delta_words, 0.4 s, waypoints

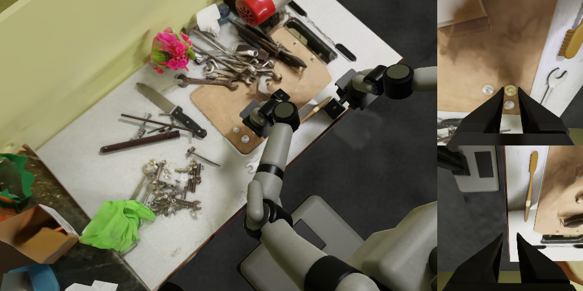R 363 1115 454, 0 100 0, -66 0 75, 24. L 115 1219 408, 0 100 0, 72 0 -70, 27. Camera 1238, 0 96 28, 100 0 0

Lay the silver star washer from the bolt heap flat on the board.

R right 0 open 1 L up 10 near 1 open 12
